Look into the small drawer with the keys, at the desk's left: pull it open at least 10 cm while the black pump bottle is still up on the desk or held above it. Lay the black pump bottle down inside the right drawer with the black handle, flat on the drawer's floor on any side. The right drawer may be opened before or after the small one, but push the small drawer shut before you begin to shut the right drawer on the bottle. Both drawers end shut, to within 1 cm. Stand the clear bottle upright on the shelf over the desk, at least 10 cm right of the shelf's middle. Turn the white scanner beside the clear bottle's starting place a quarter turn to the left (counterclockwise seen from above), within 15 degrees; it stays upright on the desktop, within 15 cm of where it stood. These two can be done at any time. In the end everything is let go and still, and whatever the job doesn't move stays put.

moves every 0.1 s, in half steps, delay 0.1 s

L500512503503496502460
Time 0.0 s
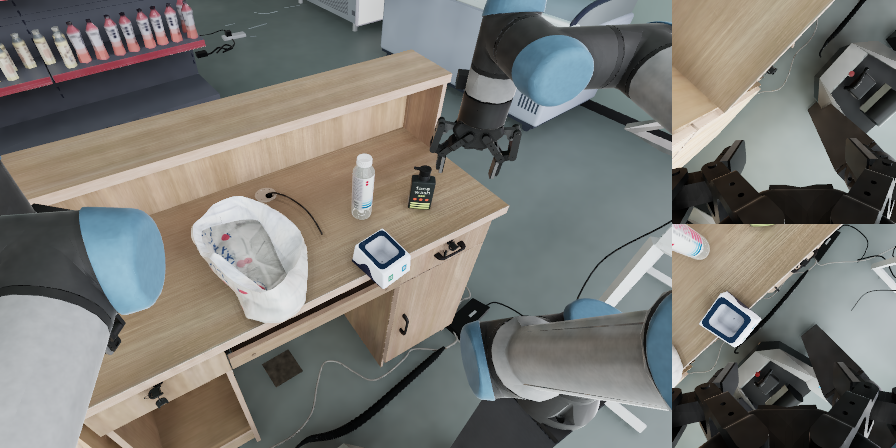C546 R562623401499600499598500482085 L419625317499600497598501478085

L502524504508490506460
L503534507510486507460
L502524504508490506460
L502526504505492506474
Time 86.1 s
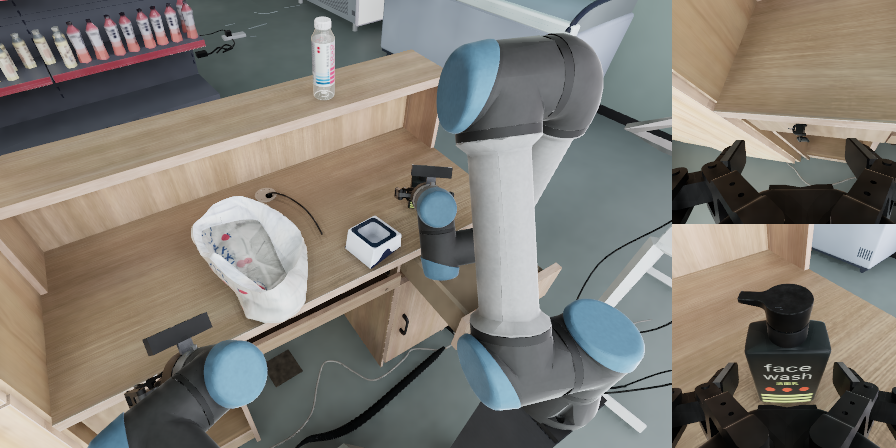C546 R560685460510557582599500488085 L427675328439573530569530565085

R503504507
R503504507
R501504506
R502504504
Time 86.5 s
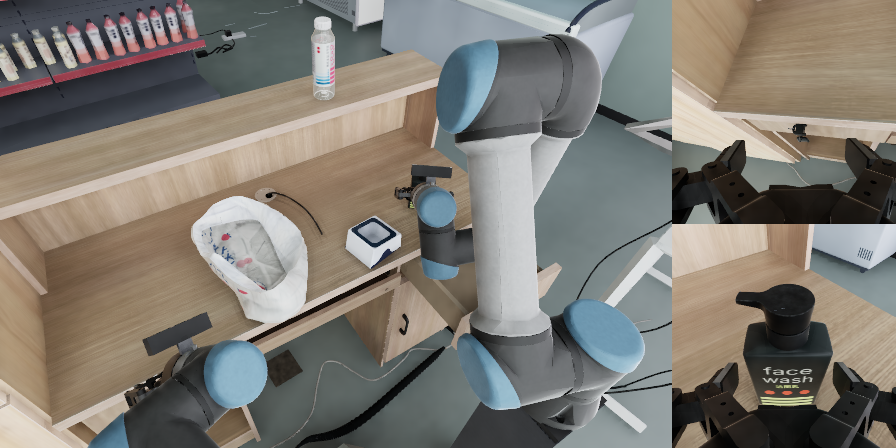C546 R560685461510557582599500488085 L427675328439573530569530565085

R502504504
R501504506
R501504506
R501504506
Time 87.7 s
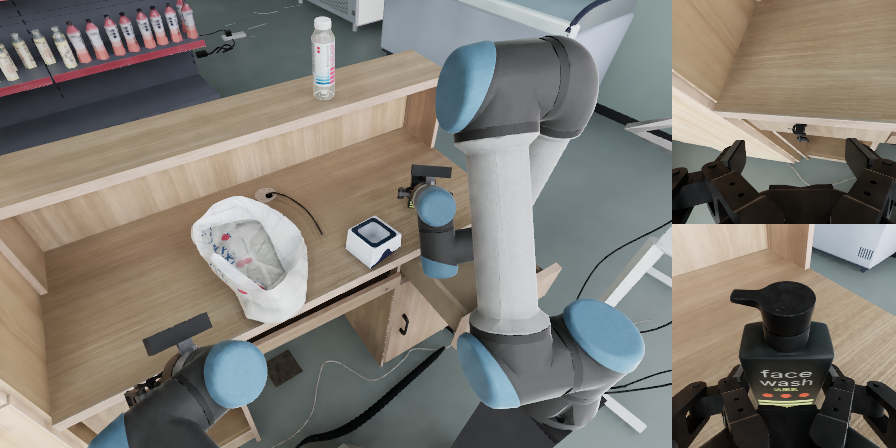C546 R560686463510557581599500488059 L427675328439573530569530565085

hold
hold
hold
hold
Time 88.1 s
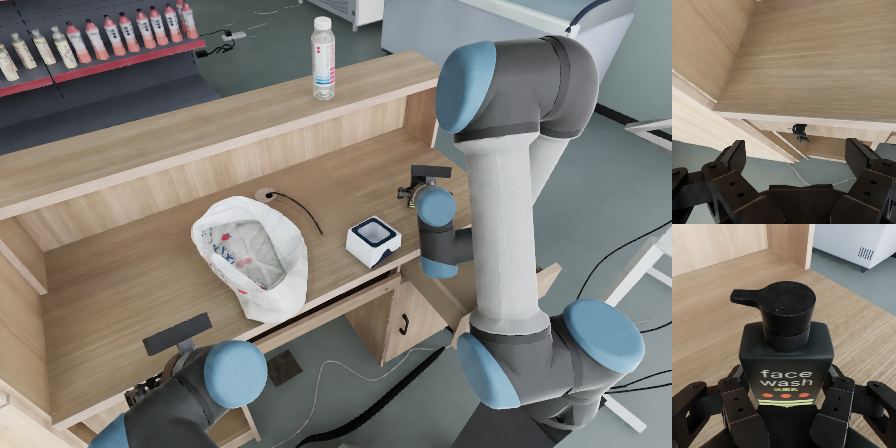C546 R560686463510557582599500488059 L427675328439573530569530565085

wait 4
R505478493495502504490
R506454487491504506490
R512456479483508510490
R513476475479510512490
R515492471475512514490
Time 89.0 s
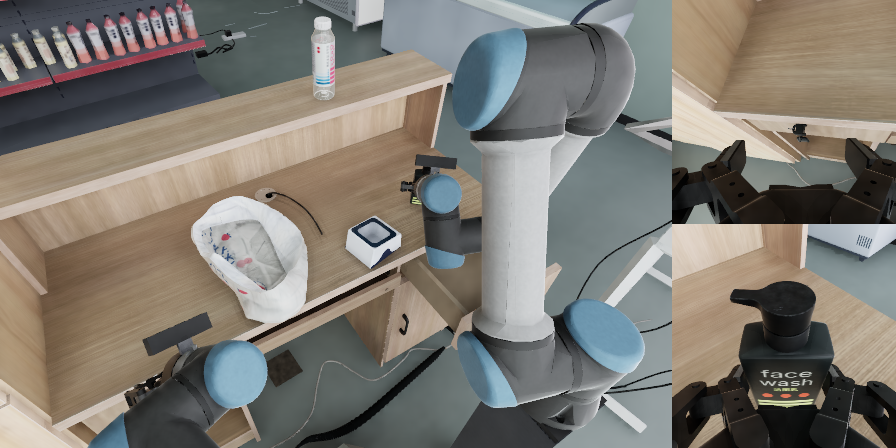C546 R562681460510563577599503485059 L427675328439573530569530565085

R513492470478512514490
R515494469479512512490
R515498469481510513490
R512498476485508511490
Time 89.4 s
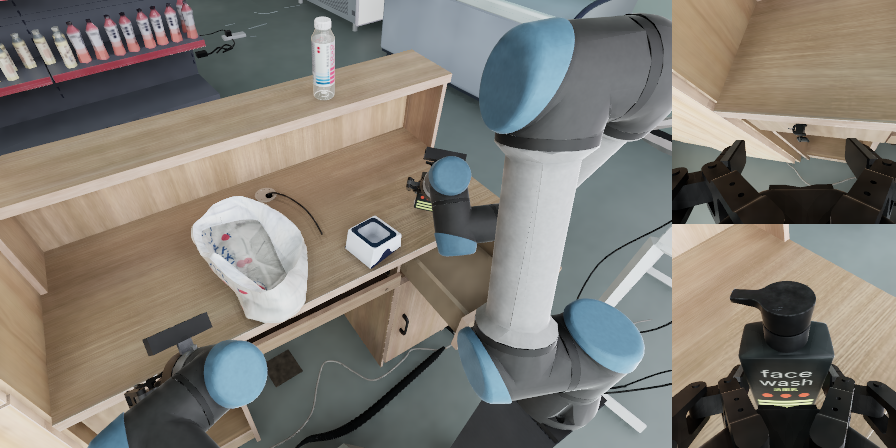C546 R564680455509574566597508477059 L427675328439573530569530565085

R512498476485508511490
R513498475483508510490
R516498470479510512490
R512498476483508510490
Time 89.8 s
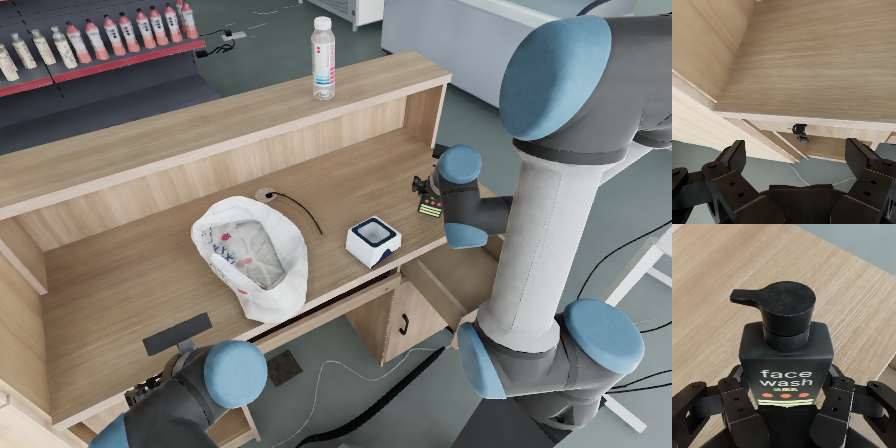C546 R566680450507581558595512471059 L427675328439573530569530565085

R511500474483508510490
R511500474482508512490
R513502470479510512490
R512500476483510510490
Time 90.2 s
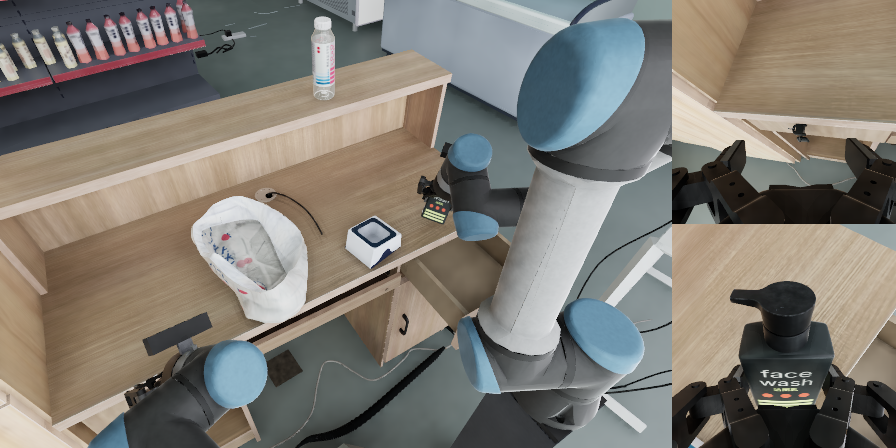C546 R569681445504589546592515464059 L427675328439573530569530565085

R512500476483508510490
R513500475482510512490
R514502473481510513490
R512502479485508511490
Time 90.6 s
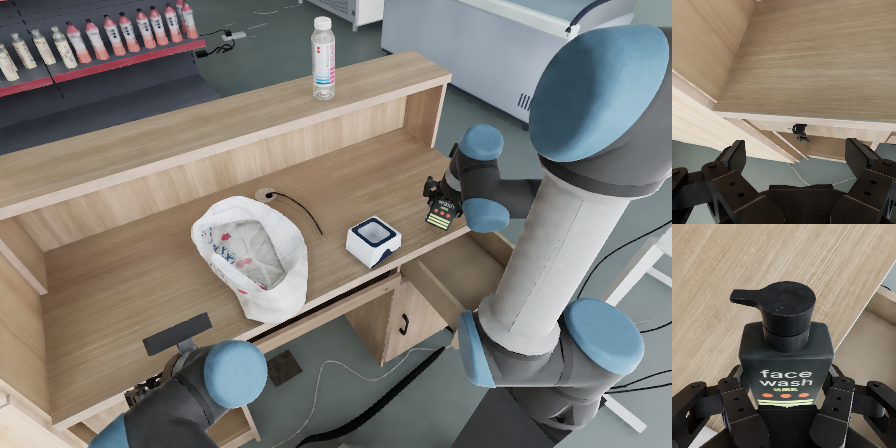C546 R571682440500594535589516457059 L427675328439573530569530565085

R512502479485508511490
R512504476482508512490
R514504473479510512490
R509504480484508509490
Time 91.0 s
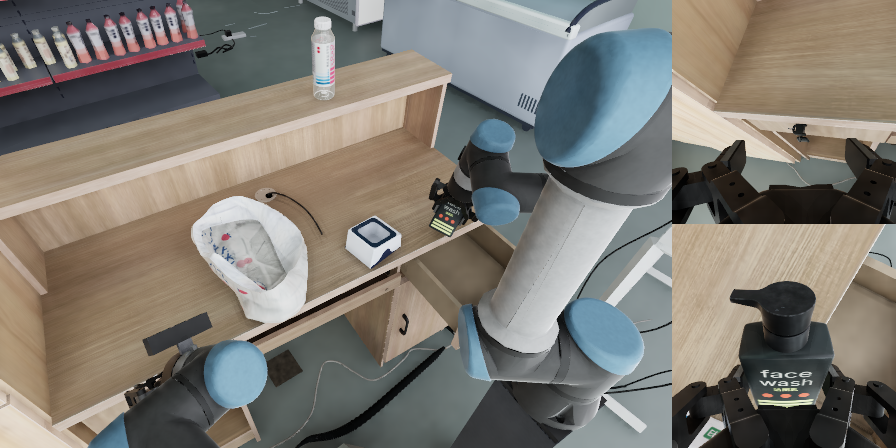C546 R573683435494597524585517450059 L427675328439573530569530565085

R511504481486508510490
R510508478483510510490
R514508473481510513490
R509506480483508510490
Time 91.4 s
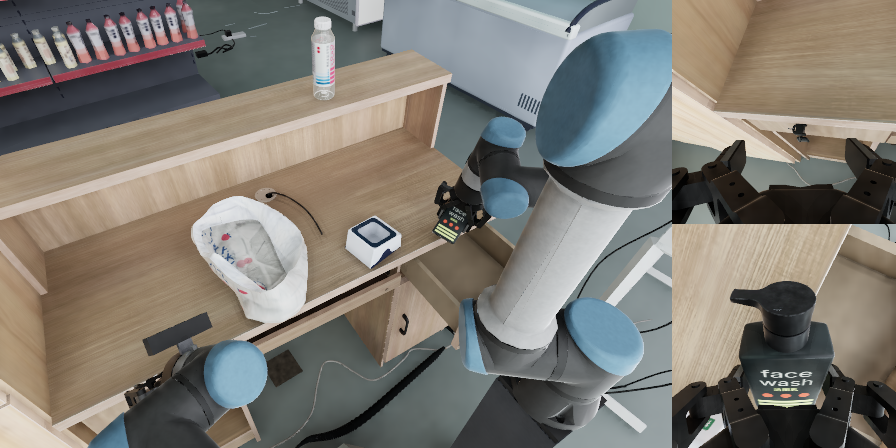C546 R575685430489598514581517443059 L427675328439573530569530565085

R511508481485508511490
R511510481483510510490
R513514475479510512490
R509512480483508510490
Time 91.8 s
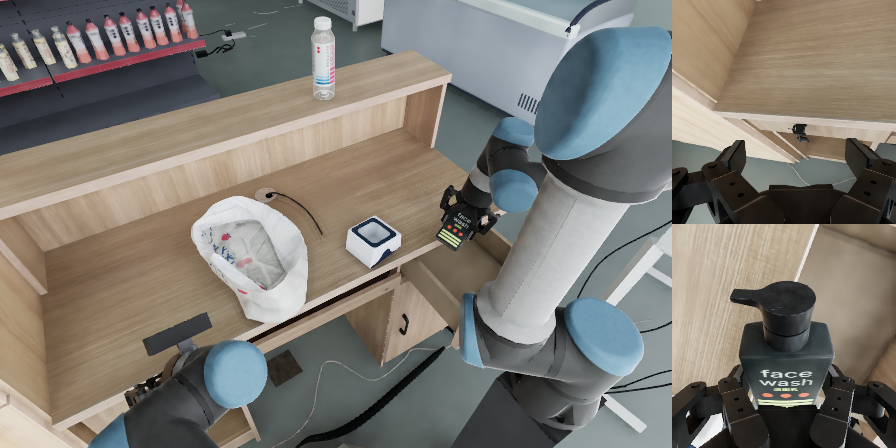C546 R577687427484598505577516438059 L427675328439573530569530565085

R509514480483508510490
R509516480483508510490
R512518476479510512490
R509516480482508512490
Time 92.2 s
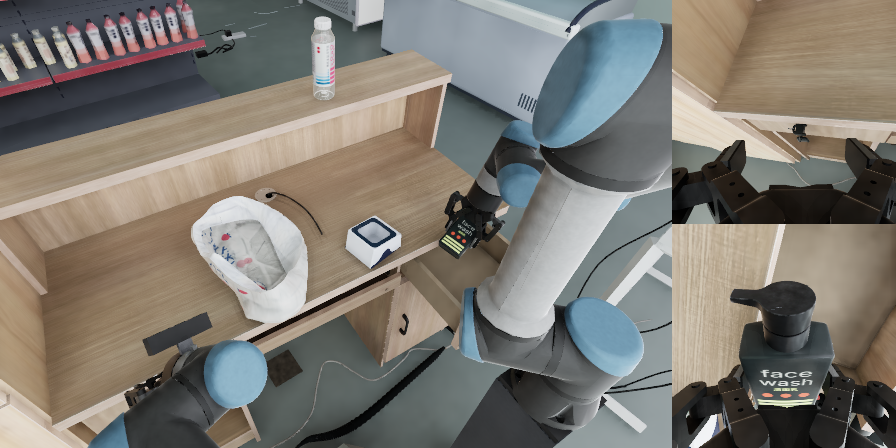C546 R579690422476597494572513431059 L427675328439573530569530565085

R509516480483508510490
R509518480483508510490
R509518480483508510490
R509516484485508511490
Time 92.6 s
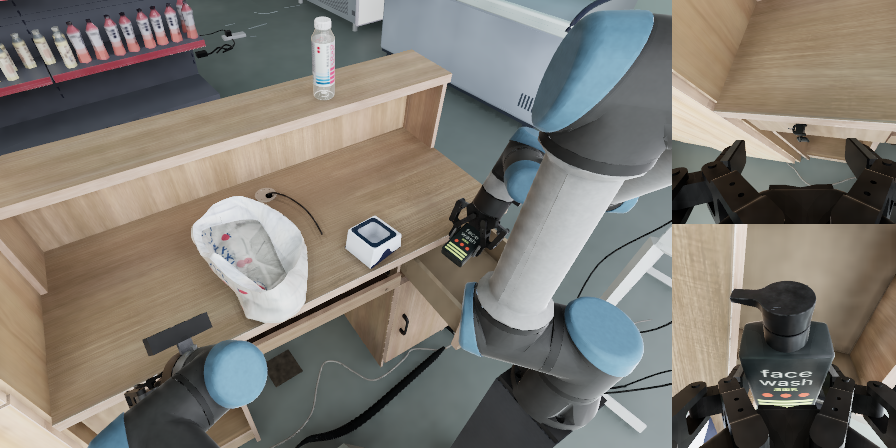C546 R581693418469594485567510426059 L427675328439573530569530565085

R506512487489506509490
R506512487490506508490
R505510489491504506490
R505512489489504505490
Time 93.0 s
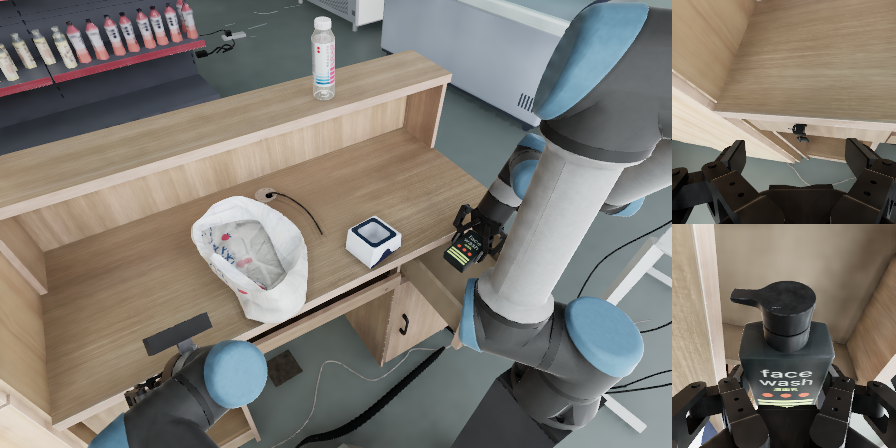C546 R582695415463591479563508423059 L427675328439573530569530565085

R505510489491504506490
R504510491491504506490
R504508491492504504490
R503508492492504504490
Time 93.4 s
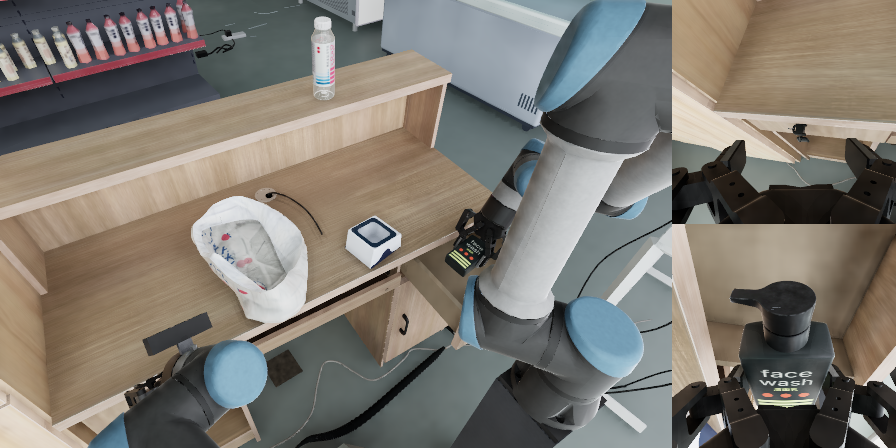C546 R583697413460588475561505421059 L427675328439573530569530565085

R503506492493504503490
R502506494495502504490
R502504494495502504490
R503504495
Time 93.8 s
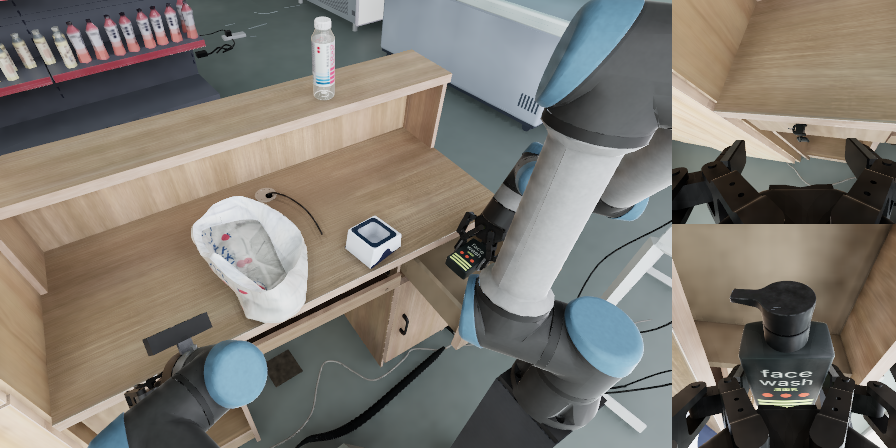C546 R583698412458587473559503420059 L427675328439573530569530565085

R502504497496502502490
R502504497496502502490
R502504497
R502504497496502502490
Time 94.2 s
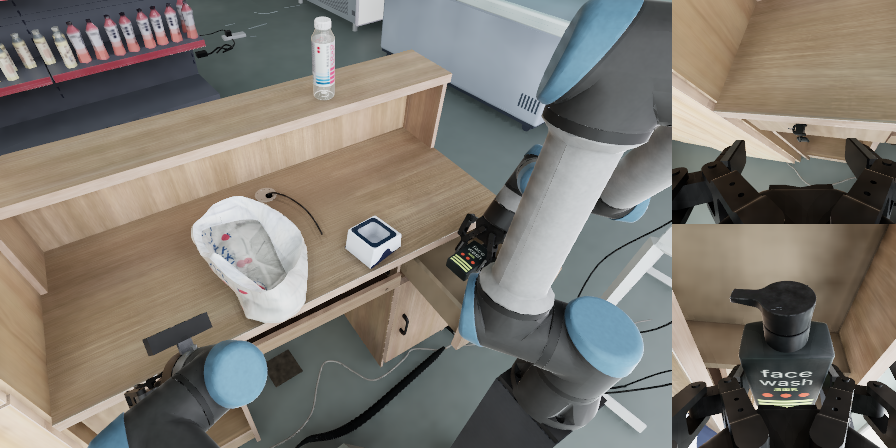C546 R584699411456585471558502419059 L427675328439573530569530565085

R502504497
R501504496496500502490
R501504496496500502490
R501504496495502504490
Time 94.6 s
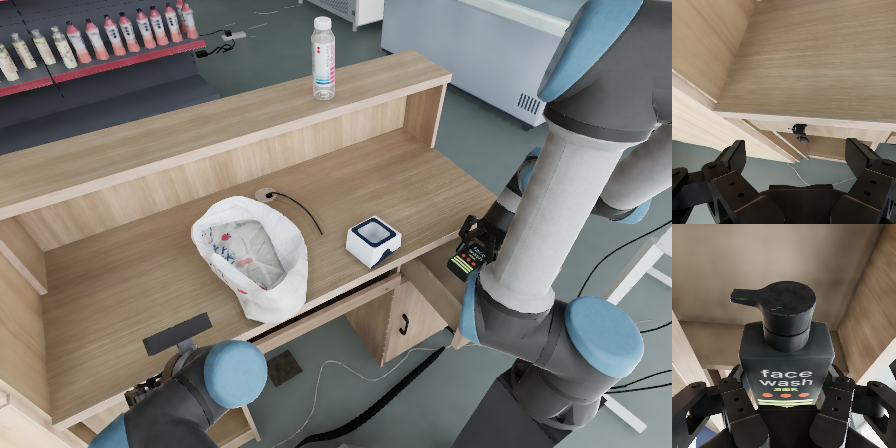C546 R584700411455584470558502418059 L427675328439573530569530565085

R502504497
R502502497496502502490
R502504497
R502504497496502502490
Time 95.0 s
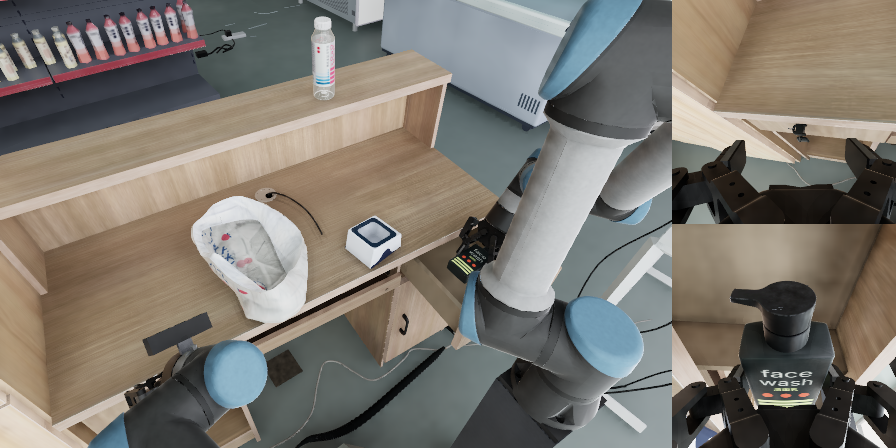C546 R584700410454583468557500418059 L427675328439573530569530565085

hold
hold
hold
hold
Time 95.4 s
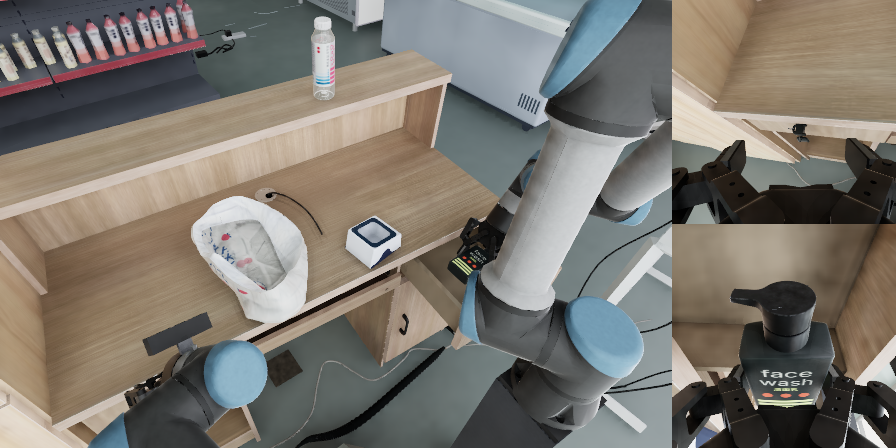C546 R585701409453582468556500417059 L427675328439573530569530565085

R500512500
R500524500
R500532500
R498532499
R498524499
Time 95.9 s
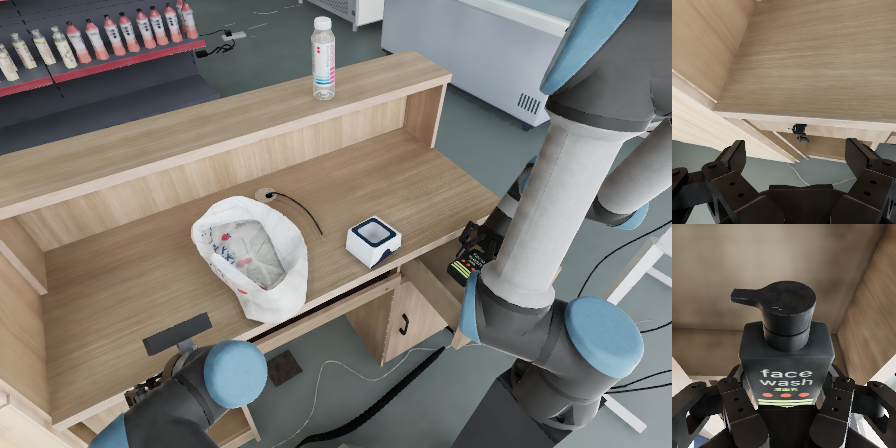C546 R585705410453582468556500417059 L427675328439573530569530565085

R498524499
R498526499
R498534499
R500534497
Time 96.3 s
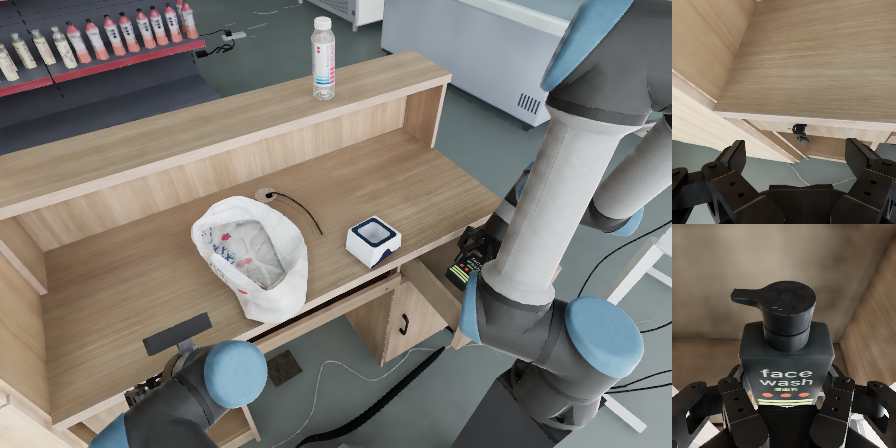C546 R585709410453582468556500417059 L427675328439573530569530565085

R498534496
R498530496
R497528498
R498524499
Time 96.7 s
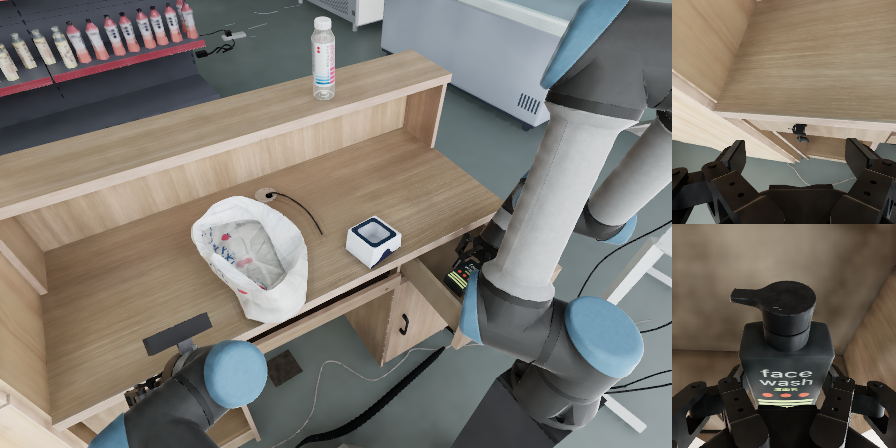C546 R585715410453582468556500417059 L427675328439573530569530565085

R498524499
R498522499
R498520499
R500516497
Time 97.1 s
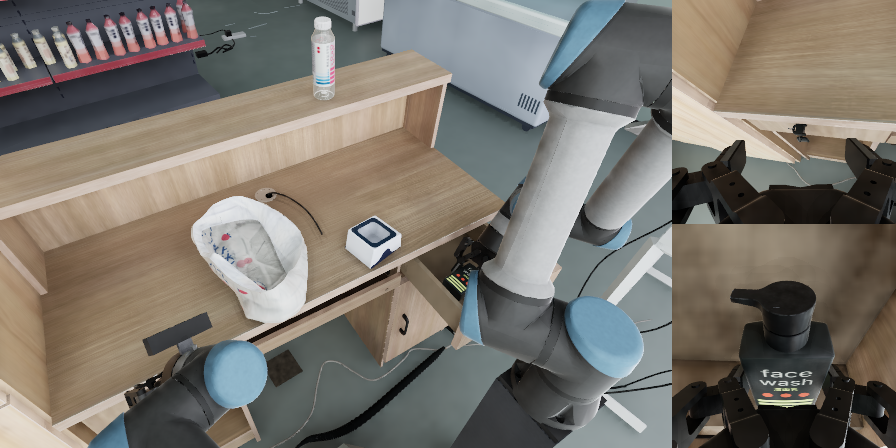C546 R585719410453582468556500417059 L427675328439573530569530565085

R500514497
R498514499
R498512499
R498510499
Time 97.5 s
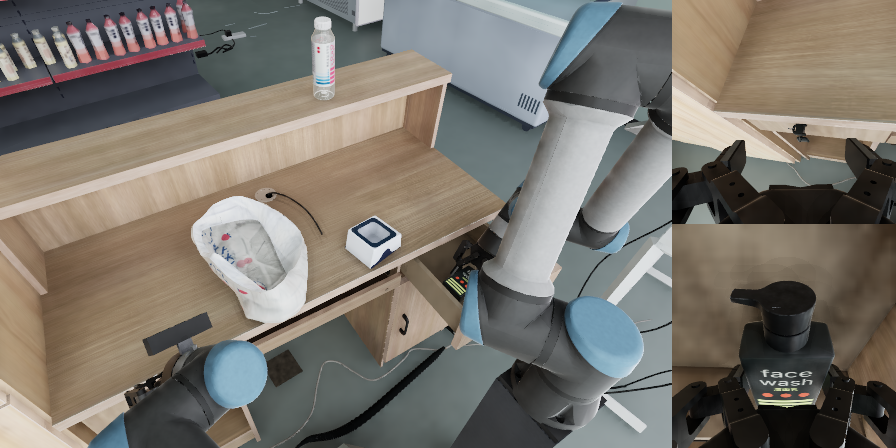C546 R585722410453582468556500417059 L427675328439573530569530565085

R498510499
R498510499
R498510499
R498508499
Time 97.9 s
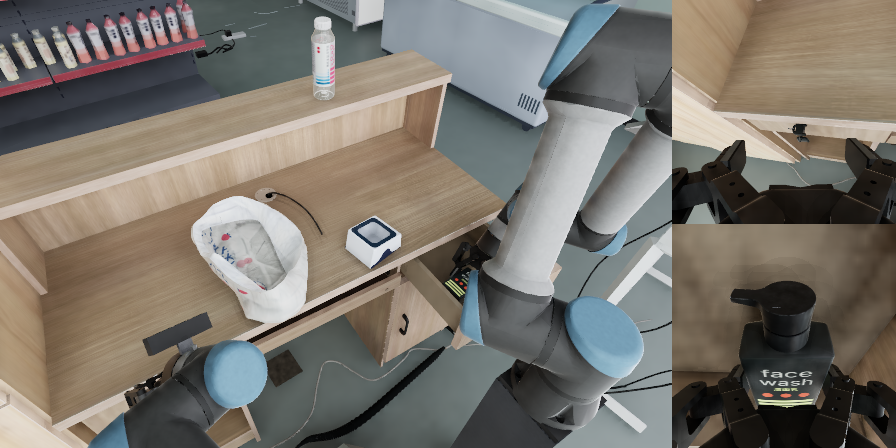C546 R585724410453582468556500417059 L427675328439573530569530565085

R498506499
R498506499
R498504499
R498504499
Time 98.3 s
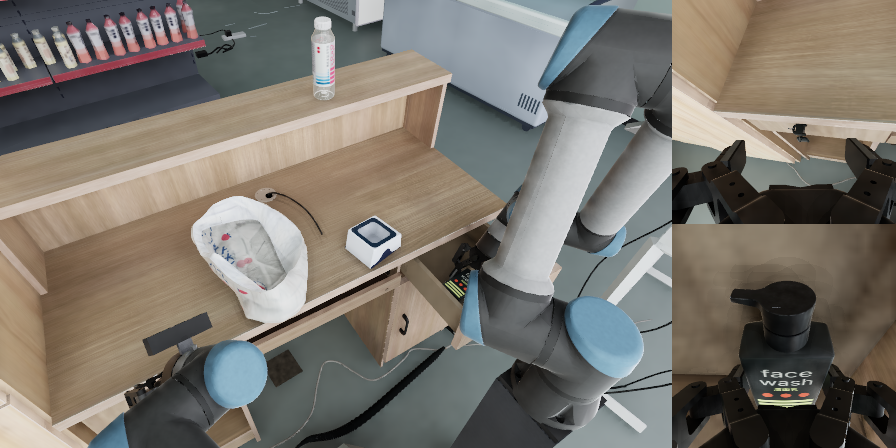C546 R585725410453582468556500417059 L427675328439573530569530565085

R498504499
R498506499
R498506499
R498506499
